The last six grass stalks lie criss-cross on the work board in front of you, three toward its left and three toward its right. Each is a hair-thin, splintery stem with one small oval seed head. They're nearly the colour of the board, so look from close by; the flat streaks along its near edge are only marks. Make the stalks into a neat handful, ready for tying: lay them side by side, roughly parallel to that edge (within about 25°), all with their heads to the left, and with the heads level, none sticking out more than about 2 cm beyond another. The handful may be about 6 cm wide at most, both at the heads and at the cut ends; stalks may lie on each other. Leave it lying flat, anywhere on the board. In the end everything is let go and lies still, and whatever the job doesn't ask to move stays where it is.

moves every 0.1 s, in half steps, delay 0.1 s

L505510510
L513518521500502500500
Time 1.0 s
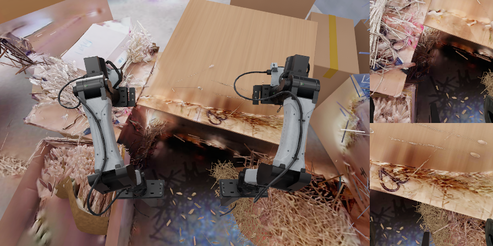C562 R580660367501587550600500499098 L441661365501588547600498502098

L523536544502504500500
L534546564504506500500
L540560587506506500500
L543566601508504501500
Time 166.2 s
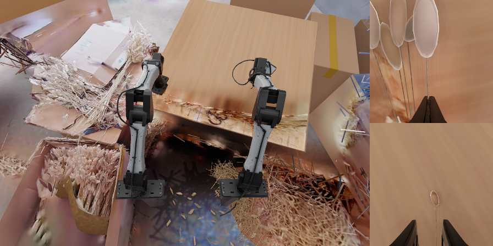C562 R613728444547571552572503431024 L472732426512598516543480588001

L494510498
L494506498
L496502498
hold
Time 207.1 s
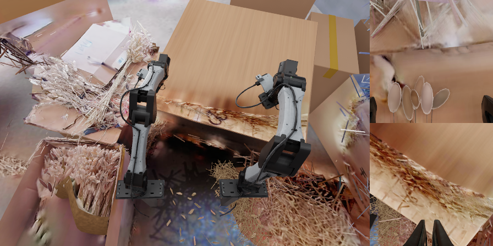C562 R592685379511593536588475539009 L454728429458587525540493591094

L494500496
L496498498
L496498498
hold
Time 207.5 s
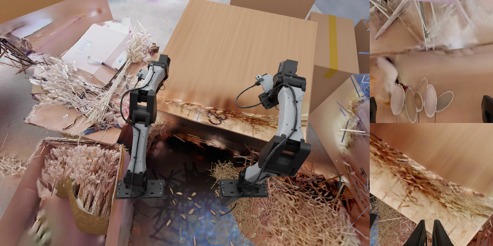C562 R592685378511593536588475539009 L454728428457587524540494591094

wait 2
L498504500
L498510500498500502500
L498516498
L498520498496500502500
L498518496
L498520496494500502500
L498520496
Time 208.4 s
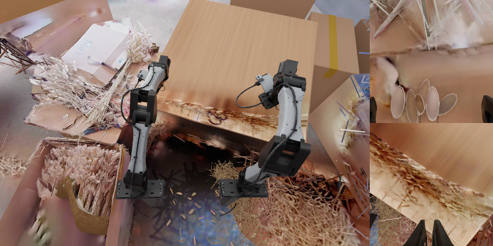C562 R592685378511593536588475539009 L453731428457587523540496592094

L498518496
L498518496496500502500
L498520494
L498520494494500502500
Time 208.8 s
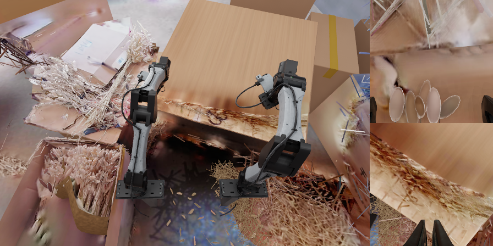C562 R592685378511593536588475539009 L453732428456587522540497592094

L499520492494500502500
L498522494494500502500
L500518496
L498518496496500500500
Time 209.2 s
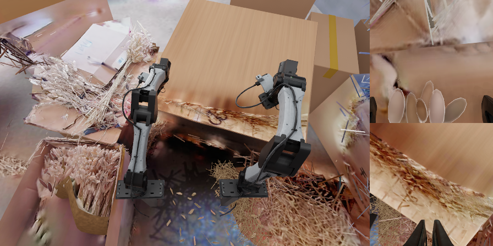C562 R592685378511593536588475539009 L453735427456588520540500592094

L500518496496500500500
L500518494
L498522494494500500500
L498524494494500500500
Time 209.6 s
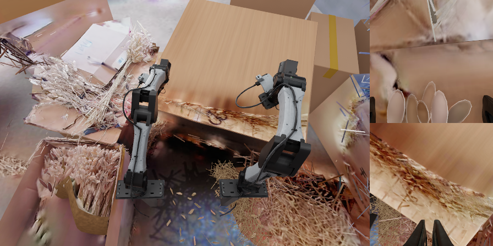C562 R592685378511593536588475539009 L453736427456588519540500592094

L500500500500500500500
hold
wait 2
L500502500500500500495
L500500500500500500495
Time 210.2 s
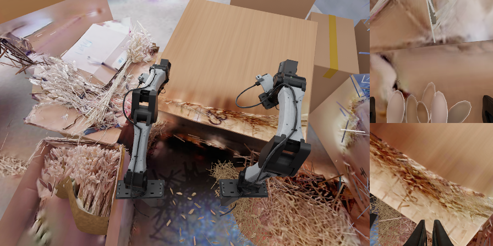C562 R592685378511593536588475539009 L453736427455587519540501592093

L500502498500500500495
L500502500500500500495
L500502498500500500495
L500502498498500500495
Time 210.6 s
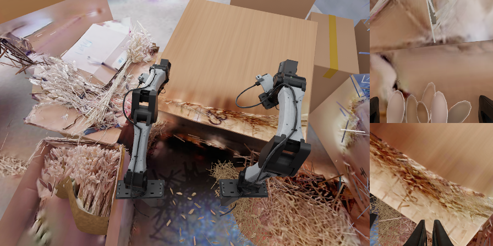C562 R592685378511593536588475539009 L453736427455587519540501592086

L500502498498500500495
L500502498500500500495
L500500500500500500495
L500502498500500500495
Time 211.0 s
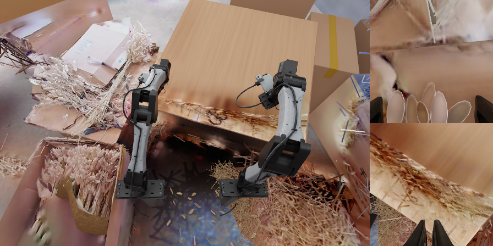C562 R592685378511593536588475539009 L453736427455587519540501592080

L500502498500500500495
L500502498500500500495
L500502498498500500495
L500502498498500500495
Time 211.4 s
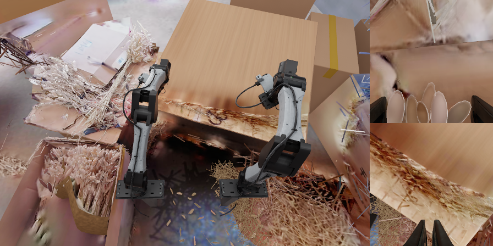C562 R592685378511593536588475539009 L453736427455587519540501592073

L500502498498500500495
L500500500500500500495
L500500500500500500495
L500502500500500500495
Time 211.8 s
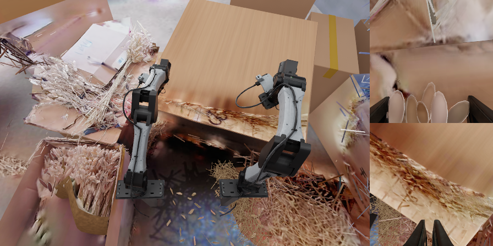C562 R592685378511593536588475539009 L453736427455587519540501592066

L500500500500500500495
L500500500500500500495
L500502500500500500495
L500502500500500500495
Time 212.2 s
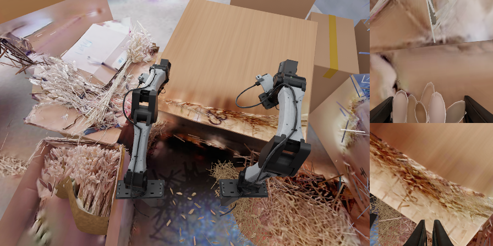C562 R592685378511593536588475539009 L453736427455587519540501592059

L500502500500500500495
L500500498500500500495
L500500498500500500495
L500502498500500500495
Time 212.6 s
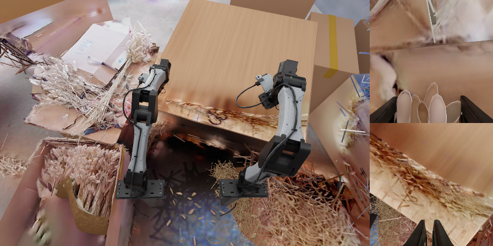C562 R592685378511593536588475539009 L453736427455587519540501592053

L500502498498500500495
L500502498498500500495
hold
hold
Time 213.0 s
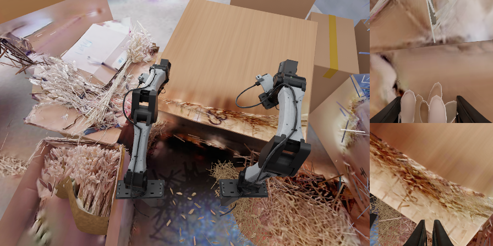C562 R592685378511593536588475539009 L453736427455587519540501592047

hold
hold
hold
hold
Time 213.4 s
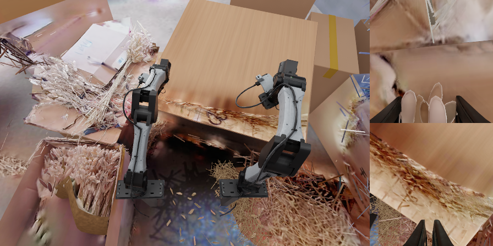C562 R592685378511593536588475539009 L453736427455587519540501592047

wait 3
L500500498500500500507
L500500498500500500507
hold
hold
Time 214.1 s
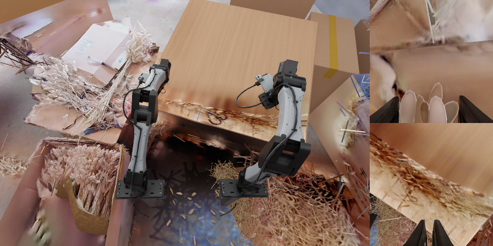C562 R592685378511593536588475539009 L453736427455587519540501592053

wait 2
L500492500
L500484502504500498500
L502470504506500498500
L502456506510500499500
L501436510514500497500
L503418512518500497500
L503398516522500496500
L503388516524500496500
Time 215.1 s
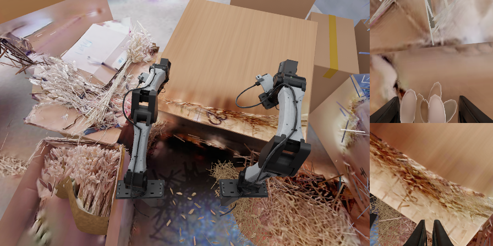C562 R592685378511593536588475539009 L453733428456587521540498592053

L503392514524500496500
L503404510522500496500
L501426508516500497500
L500446504512500497500
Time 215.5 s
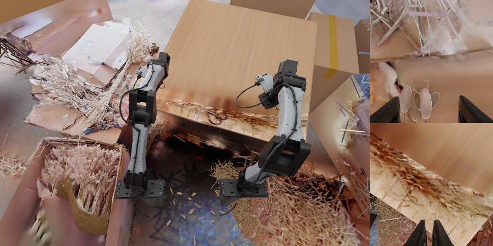C562 R592685378511593536588475539009 L453723429457586528540491591053

L500458502508500499500
L500460502508500499500
L500460502508500499500
L502460504508500499500
L502460504508500499500
L502460504508500499500
L502458506510500499500
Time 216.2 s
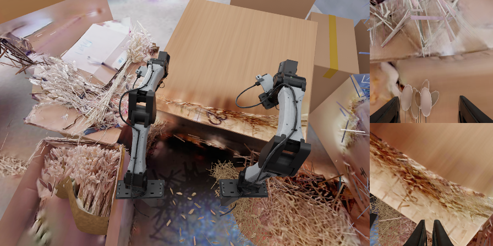C562 R592685378511593536588475539009 L453723429457586527540491591053

L502458506510500499500
L502458506510500499500
L502460506510500499500
L502460506510500499500
L502460506510500499500
L502460506510500499500
L502460506510500499500
L502464506508500499500
L502478504506502498500
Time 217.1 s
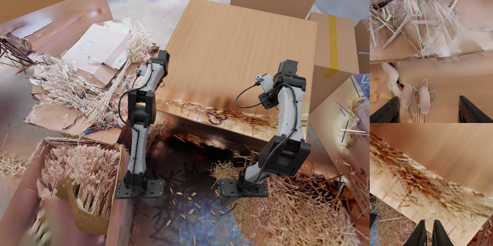C562 R592685378511593536588475539009 L453718429457585530539488591053

L500494504
L500504502
L500508502
L500508500
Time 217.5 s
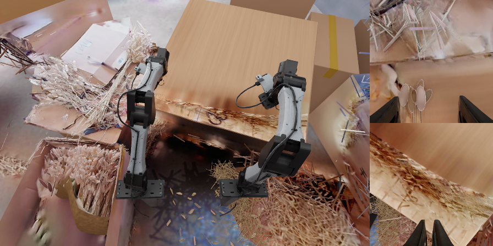C562 R592685378511593536588475539009 L454717430457585531539486591053

L500508500
L500508500
L500508500
L499500488496506500512
L498492476494512498512
L495474452492522495507
L494458439491530491500
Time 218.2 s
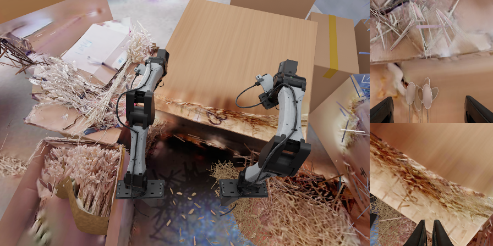C562 R592685378511593536588475539009 L453716425458586530543489590064

L493442423491542489500
L490436419491548487500
L486440409489554487500
L488444409489558487500
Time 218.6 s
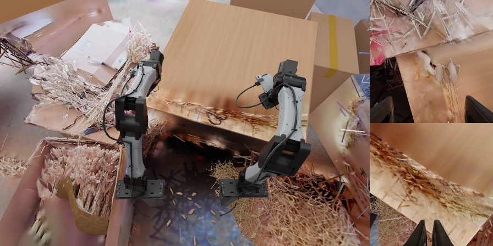C562 R592685378511593536588475539009 L451703410469589534559490580064

L494450407489560487500
L497452406487562489500
L500460410487558489500
L500466414487556491500
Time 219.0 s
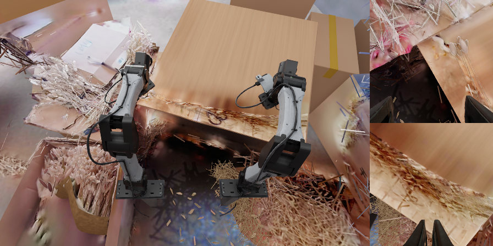C562 R592685378511593536588475539009 L449691395483590539577488563064

L503480426489548491500
L504490438488542493500
L505498452488534493500
L506502464490528493500
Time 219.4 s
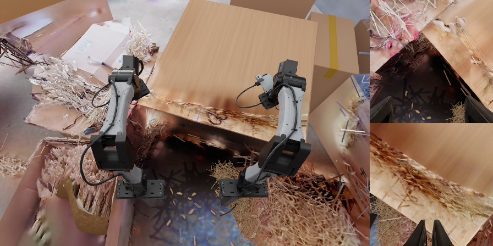C562 R592685378511593536588475539009 L448684385492591540587487547064

L506508474490522493500
L505510482492518493500
L505512490492512495500
L504514496494508496500
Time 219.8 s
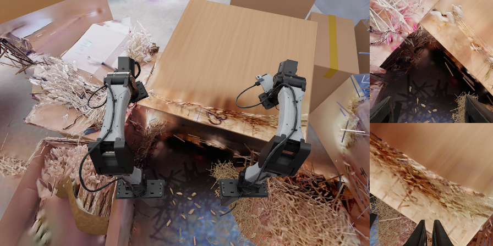C562 R592685378511593536588475539009 L449683382496592539590487541064

L504516498494506496500
L504514500496504496500
L502514500496504496500
L502512502496504496500
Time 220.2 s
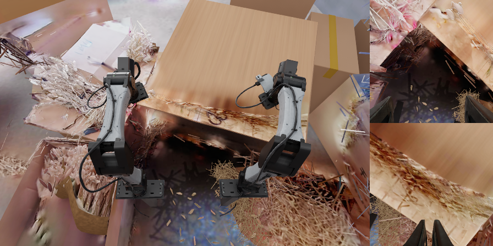C562 R592685378511593536588475539009 L449684381496592539591487540064

L502512502496504496500
L502512504496502496500
L502512504496502496500
L502512504496502496500
L502512504496502496500
L502512504496502496500
L502512504496502496500
L502512504
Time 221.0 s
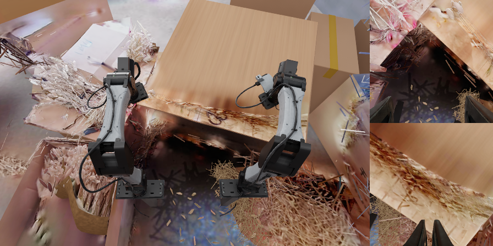C562 R592685378511593536588475539009 L449684381497592538591487540064

L502512504
L502512504
L500510504
L500508502
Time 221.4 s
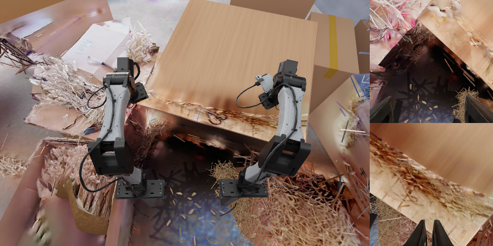C562 R592685378511593536588475539009 L449685381498593537591486539064

hold
hold
hold
hold
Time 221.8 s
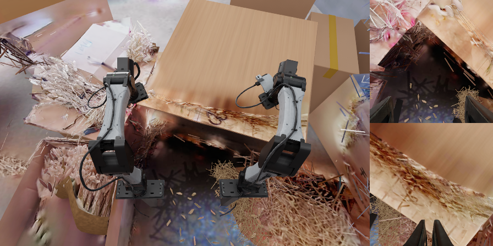C562 R592685378511593536588475539009 L449685381498593537591486539064

hold
hold
hold
hold
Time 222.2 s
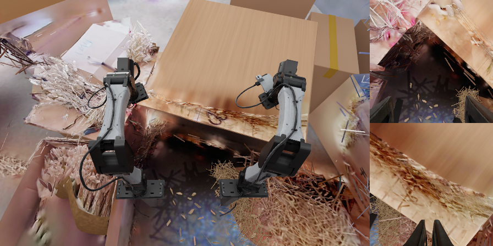C562 R592685378511593536588475539009 L449685381498593537591486539064

hold
hold
hold
hold
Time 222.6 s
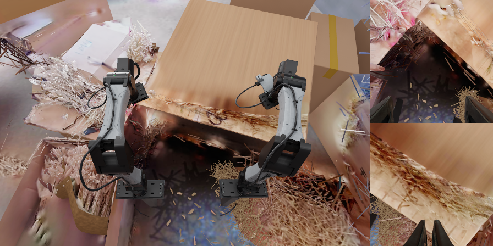C562 R592685378511593536588475539009 L449685381498593537591486539064

hold
hold
hold
hold
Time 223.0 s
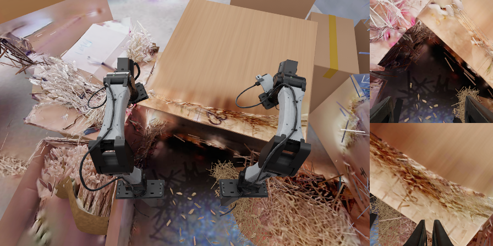C562 R592685378511593536588475539009 L449685381498593537591486539064

done
